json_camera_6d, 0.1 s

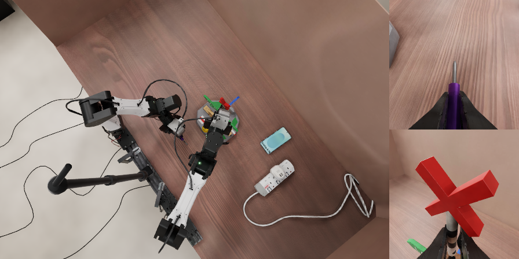R 108 -81 1096, 31 -87 38, 95 31 -5, 9. L -68 32 1348, 50 71 49, -69 67 -27, 11. Camera 1406, 0 -15 -99
{"right": {"position": [0.108, -0.081, 1.096], "rotation": [0.073, -0.376, -0.924, 0.948, 0.314, -0.052], "gripper": 0.009}, "left": {"position": [-0.068, 0.032, 1.348], "rotation": [0.525, 0.202, -0.827, -0.690, 0.670, -0.275], "gripper": 0.011}}

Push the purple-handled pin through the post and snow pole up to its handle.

{"right": {"position": [0.108, -0.081, 1.097], "rotation": [0.073, -0.380, -0.922, 0.948, 0.313, -0.054], "gripper": 0.000}, "left": {"position": [-0.053, 0.001, 1.294], "rotation": [0.414, 0.195, -0.889, -0.697, 0.697, -0.172], "gripper": 0.000}}
